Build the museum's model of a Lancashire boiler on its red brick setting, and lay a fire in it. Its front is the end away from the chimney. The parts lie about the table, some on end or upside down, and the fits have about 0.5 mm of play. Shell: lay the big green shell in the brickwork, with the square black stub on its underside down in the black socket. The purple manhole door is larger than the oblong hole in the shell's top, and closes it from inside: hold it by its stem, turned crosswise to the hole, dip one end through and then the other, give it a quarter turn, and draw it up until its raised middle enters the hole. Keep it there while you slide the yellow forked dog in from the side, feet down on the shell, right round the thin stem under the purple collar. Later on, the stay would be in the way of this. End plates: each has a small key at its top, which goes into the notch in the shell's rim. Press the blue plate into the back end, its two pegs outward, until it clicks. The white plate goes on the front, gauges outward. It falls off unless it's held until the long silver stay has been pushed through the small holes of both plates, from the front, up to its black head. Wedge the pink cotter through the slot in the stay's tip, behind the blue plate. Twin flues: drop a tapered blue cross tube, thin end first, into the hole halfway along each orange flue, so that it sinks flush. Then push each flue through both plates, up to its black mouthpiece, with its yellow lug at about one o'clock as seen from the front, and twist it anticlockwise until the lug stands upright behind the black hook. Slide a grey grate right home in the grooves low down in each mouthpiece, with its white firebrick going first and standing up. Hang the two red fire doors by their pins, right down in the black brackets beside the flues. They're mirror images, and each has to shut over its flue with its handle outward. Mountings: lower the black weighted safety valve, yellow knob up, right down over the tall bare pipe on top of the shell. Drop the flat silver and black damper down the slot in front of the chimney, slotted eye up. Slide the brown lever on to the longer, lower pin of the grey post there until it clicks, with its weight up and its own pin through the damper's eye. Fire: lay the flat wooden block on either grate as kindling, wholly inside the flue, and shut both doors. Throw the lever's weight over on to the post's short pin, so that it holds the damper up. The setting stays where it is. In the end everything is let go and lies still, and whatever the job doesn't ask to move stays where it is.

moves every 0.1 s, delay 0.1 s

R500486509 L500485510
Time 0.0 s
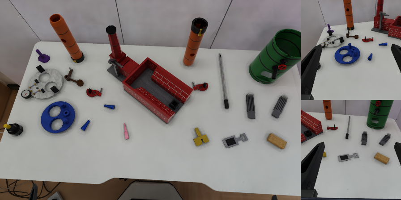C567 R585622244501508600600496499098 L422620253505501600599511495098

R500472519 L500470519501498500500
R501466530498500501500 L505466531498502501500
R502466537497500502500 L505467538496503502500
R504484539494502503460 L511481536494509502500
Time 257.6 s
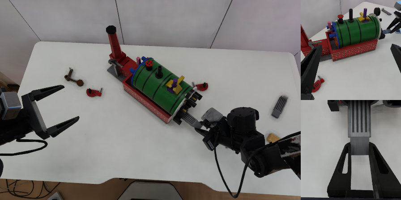C567 R544664298449571548568499573025 L452612300585514551552500415097

R496499503
R495499504
R496500504
R495500504
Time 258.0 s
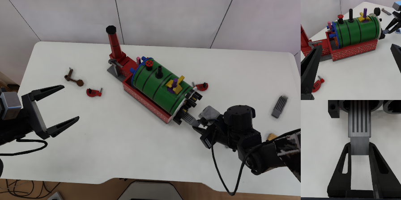C567 R542664299449571548568499573025 L452612300585514551552500415097

R495500505
R495500505
R495499505
R494499505
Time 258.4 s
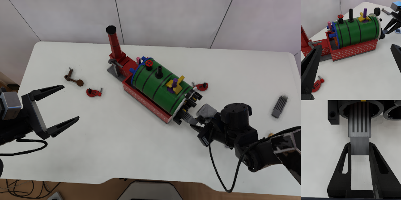C567 R540664301448571548568499574025 L452612300585514551552500415097

R495500505
R495500505
R494500505
R494500505
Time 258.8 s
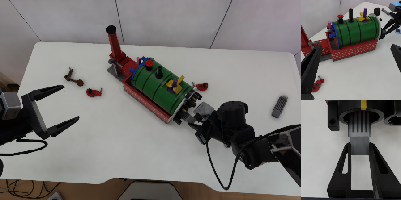C567 R539664302449571548568499574025 L452612300585514551552500415097

R493500506
R493500506
R493500505
R494500505
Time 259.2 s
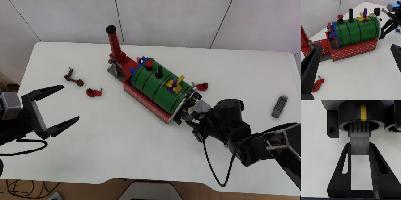C567 R537664304449571548568499573025 L452612300585514551552500415097

R493500506
R493500505
R496500503
R500500500
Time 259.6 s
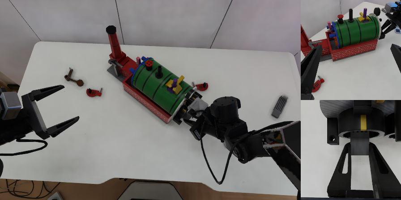C567 R535664306449571548568499573025 L452612300585514551552500415097

hold
hold
hold
R500500501500500500514
R500500501500500500509
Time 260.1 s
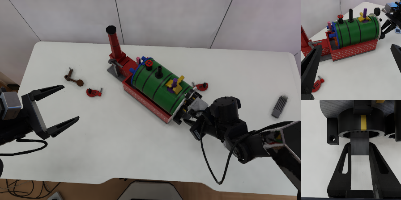C567 R535664306449571548568499573025 L452612300585514551552500415097

hold
hold
hold
hold
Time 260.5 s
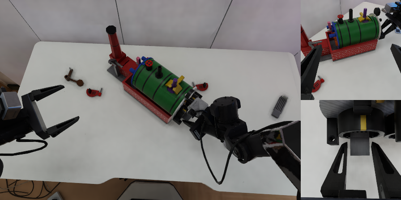C567 R535664306449571548568499573034 L452612300585514551552500415097

hold
R507492495
R513485490500501500500
R525485491499508500517
R536490495498514499517
R527497497498510499509
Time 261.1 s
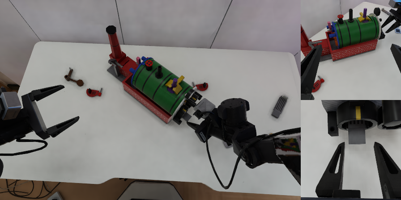C567 R538660303450571550570499571042 L452612300585514551552500415097

R526500499498511499500
R533502500498516499500
R527501500498513499500
R527501500499513500500
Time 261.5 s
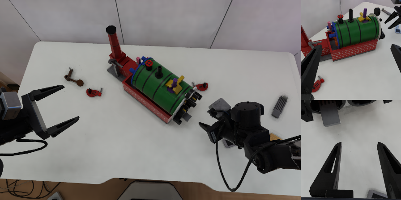C567 R551660303462574556583500556051 L452612300585514551552500415097

R534503502498517500500
R526503500498512499500
R526502501499513499500
R533503501499517500500
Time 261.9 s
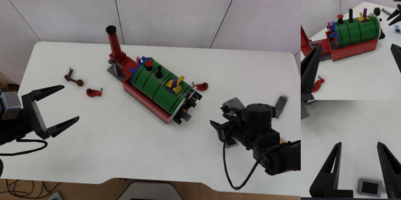C567 R562661303473575560592501540051 L452612300585514551552500415097

R539505501499520500500
R540505502499521500500
R539506501499520499500
R540506501498520499500
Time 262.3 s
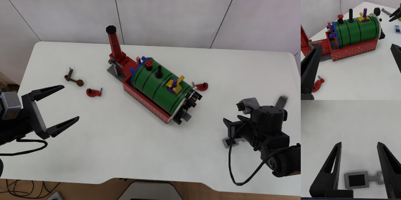C567 R576662304490575565599501514051 L452612300585514551552500415097

R540507500498521500500
R540506501499521500500
R539507502500520500500
R539506503501520500500
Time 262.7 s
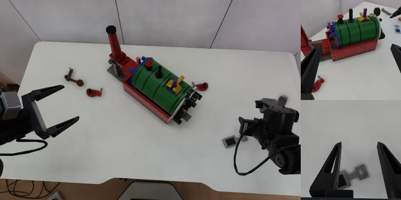C567 R591665304509577563599501485051 L452612300585514551552500415097

R540505503501520499500
R540505503501520499500
R525503502501513500500
R523504502500511500500
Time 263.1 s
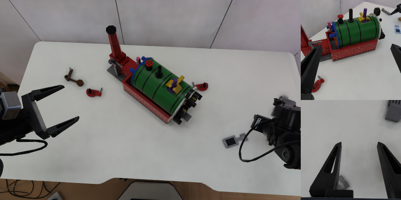C567 R605667304526576560592500460051 L452612300585514551552500415097

R525504503501513500500
R527505502501513500500
R516504500500507500500
R512505502500505499500
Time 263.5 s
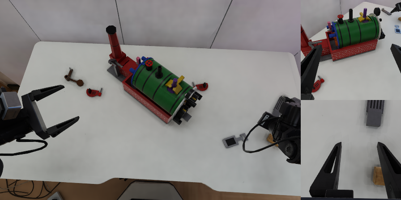C567 R613668305534575557585501448051 L452612300585514551552500415097

R512506503500505499500
R512507503500505500500
R511504503501504500500
R509503503501503500500
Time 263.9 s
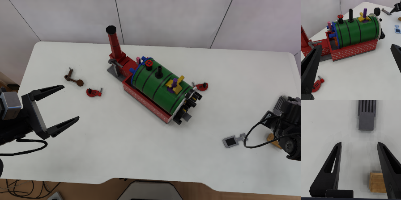C567 R617671306538575554582500443051 L452612300585514551552500415097

R508503503501503500500
R509504503500504500500
R509504502500503500500
R507503501
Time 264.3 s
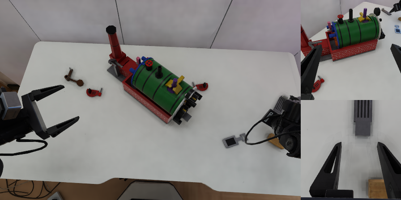C567 R620672308540575553580500440051 L452612300585514551552500415097

R504502500
hold
hold
hold
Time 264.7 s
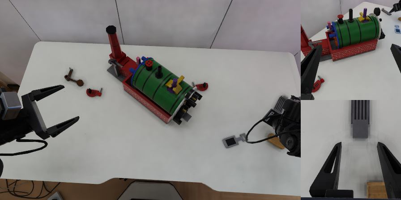C567 R621672308540575553579500439051 L452612300585514551552500415097

hold
R505506503500501500500
R508512507
R509516509
R508515510
R507512509
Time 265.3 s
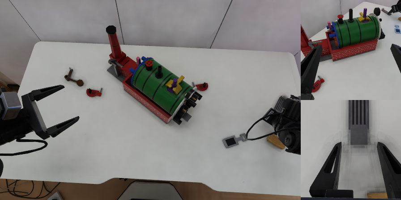C567 R624677310541575552579500438051 L452612300585514551552500415097

R506509507
R503505504
R501502502
R500500501501500500460
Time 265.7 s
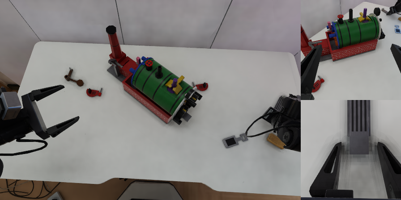C567 R626680312541575552578500438051 L452612300585514551552500415097

R500499501501500500460
R500500500500500500464
R500500499500500500477
R500500499500500500477
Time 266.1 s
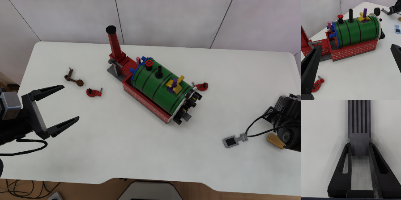C567 R626680313541574553578501438025 L452612300585514551552500415097

R500500499500500500477
R498491499
R497483499499498500490
R486480498498491500490
R476481498498484500490
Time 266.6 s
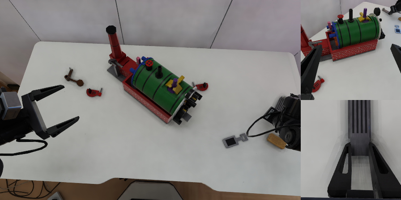C567 R625677312539576552580500440025 L452612300585514551552500415097

R471486495497481501490
R469490493496481501490
R471492493497481501490
R470492493498480501490
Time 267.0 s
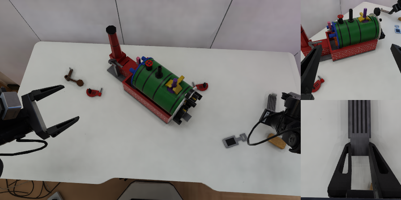C567 R616673310526578556591499459025 L452612300585514551552500415097

R470493493498481501490
R470493493498481501490
R470493493499480501490
R470493493500480501490
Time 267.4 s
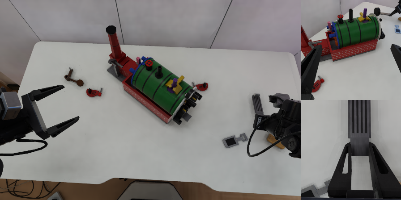C567 R603670308506581559599500490025 L452612300585514551552500415097

R470494493500480501490
R470494492500480501490
R470494492501481502490
R470493493502481502490
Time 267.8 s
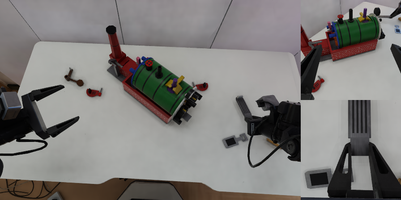C567 R591668305488581558598502518025 L452612300585514551552500415097

R471493493502480501490
R470494493502480501490
R470494493503481502490
R470493493503480502490
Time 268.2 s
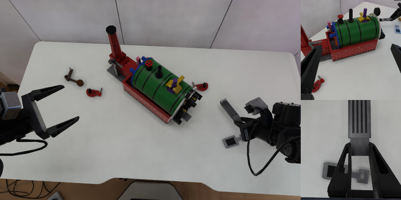C567 R580666303470579554589503545025 L452612300585514551552500415097

R472493494503482502490
R475494496503485502490
R480495498503487502490
R484496500502491502490
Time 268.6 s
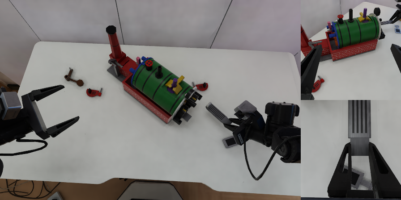C567 R569665301456576548576503564025 L452612300585514551552500415097

R486497502502494501490
R487498503502495500490
R489499502501495500490
R490499502501495501490
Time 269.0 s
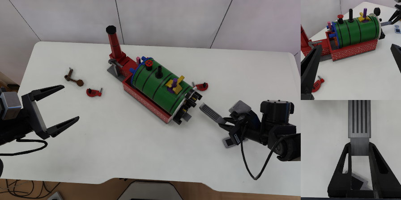C567 R565664301451574546571503570025 L452612300585514551552500415097

R490498502501496501490
R491499502501496500490
R492499501501496500490
R495499501
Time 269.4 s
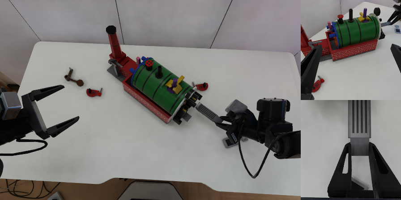C567 R562663302449573545568502573025 L452612300585514551552500415097

R497499500
R498499500
R497499500
R498499500
R498499500
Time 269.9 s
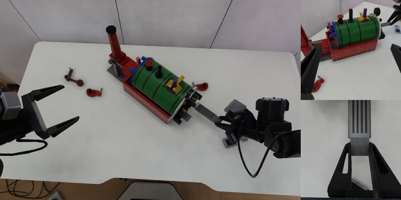C567 R562663302448573544567502574025 L452612300585514551552500415097

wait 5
R498500502
R497500503501501500490
R497500503
R497500503501501499490
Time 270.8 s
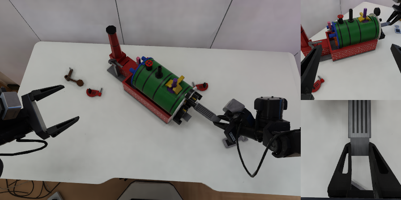C567 R560663303448572545566501575025 L452612300585514551552500415097

R497501502
R496501503
R497502504
R497503504
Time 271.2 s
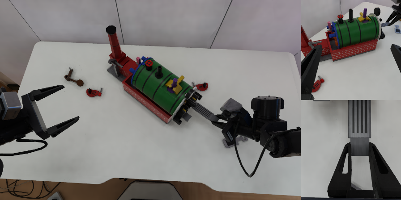C567 R559663303448573545566501575025 L452612300585514551552500415097

R498503503
R498502503
R497502504
R497502504
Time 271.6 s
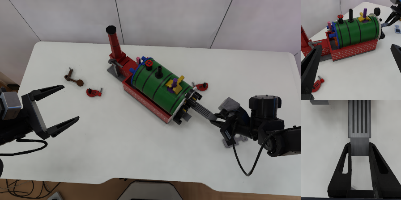C567 R558663304448572545566500575025 L452612300585514551552500415097

R497502503
R497502503
R497501503
R497501503
